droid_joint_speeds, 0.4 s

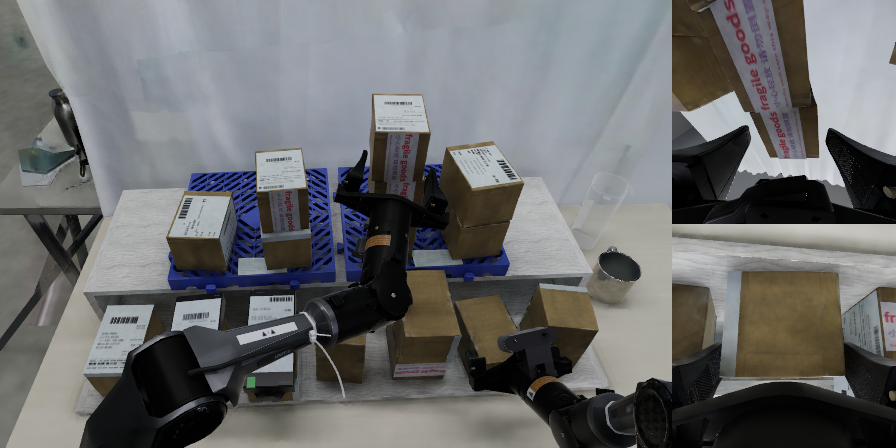R joints -24 86 -9 -22 -39 8, 293 -290 83, 81 12 -58, -15 99 0, 99. L joints -58 121 -100 -63 -54 -106, 436 -103 371, 96 -19 18, 15 96 23, 98. Camera -131 0 828, 71 -1 -71, -2 -100 0

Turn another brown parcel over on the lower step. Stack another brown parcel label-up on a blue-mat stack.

[0.00, 0.00, 0.00, 0.00, 0.00, 0.00, 0.00, 0.06, -0.33, 0.45, 0.21, 0.46, 0.28, 0.00]
